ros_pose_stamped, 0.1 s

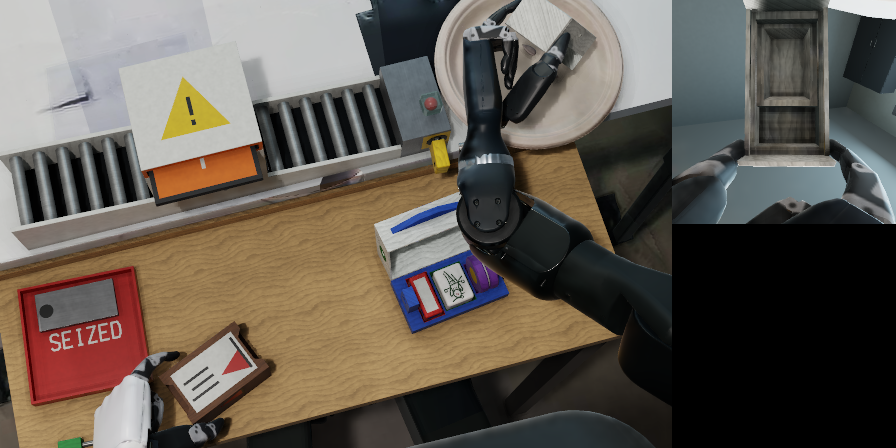R 633 -235 127, 56 -83 9, 83 54 -15, 57, tips -17 74 179, -18 147 188, -23 86 125, -40 84 125, -57 84 117. L 337 191 -19, 33 -78 -53, 91 42 -4, 79, tips 21 76 170, 20 172 173, 26 105 118, 46 107 114, 62 108 107. Camera 123 74 1121, 31 -5 -95, -17 -99 0
right_pose: {position: {x: 0.6335, y: -0.2349, z: 0.1272}, orientation: {x: 0.270, y: 0.617, z: -0.395, w: 0.625}}
right_gripper: {position: 0.0571}
right_thumb: {thumb_x: -0.0168, thumb_y: 0.0739, thumb_z: 0.1790}
right_index: {index_x: -0.0176, index_y: 0.1471, index_z: 0.1881}
right_middle: {middle_x: -0.0225, middle_y: 0.0865, middle_z: 0.1248}
right_ring: {ring_x: -0.0396, ring_y: 0.0836, ring_z: 0.1248}
right_little: {little_x: -0.0574, little_y: 0.0840, little_z: 0.1167}
left_pose: {position: {x: 0.3366, y: 0.1908, z: -0.0193}, orientation: {x: 0.464, y: 0.742, z: -0.278, w: 0.397}}
left_gripper: {position: 0.0795}
left_thumb: {thumb_x: 0.0208, thumb_y: 0.0764, thumb_z: 0.1700}
left_index: {index_x: 0.0203, index_y: 0.1721, index_z: 0.1730}
left_middle: {middle_x: 0.0259, middle_y: 0.1048, middle_z: 0.1184}
left_ring: {ring_x: 0.0464, ring_y: 0.1069, ring_z: 0.1139}
left_little: {little_x: 0.0617, little_y: 0.1082, little_z: 0.1074}

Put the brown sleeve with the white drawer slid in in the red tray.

right_pose: {position: {x: 0.6412, y: -0.2547, z: 0.1393}, orientation: {x: 0.330, y: 0.647, z: -0.369, w: 0.580}}
right_gripper: {position: 0.0111}
right_thumb: {thumb_x: -0.0169, thumb_y: 0.0738, thumb_z: 0.1790}
right_index: {index_x: -0.0176, index_y: 0.1469, index_z: 0.1881}
left_pose: {position: {x: 0.3420, y: 0.1815, z: -0.0250}, orientation: {x: 0.467, y: 0.743, z: -0.277, w: 0.393}}
left_gripper: {position: 0.0843}
left_thumb: {thumb_x: 0.0208, thumb_y: 0.0767, thumb_z: 0.1700}
left_index: {index_x: 0.0204, index_y: 0.1719, index_z: 0.1731}
